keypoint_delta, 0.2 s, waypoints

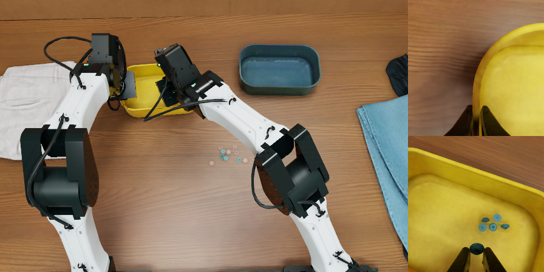R -84 823 454, -31 80 52, 89 4 46, 10. L -225 854 453, -4 93 38, 99 0 10, 4. Camera 905, 0 94 35, 100 0 0

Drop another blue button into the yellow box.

R506520506492495496482496495 L501500501493500500502500501
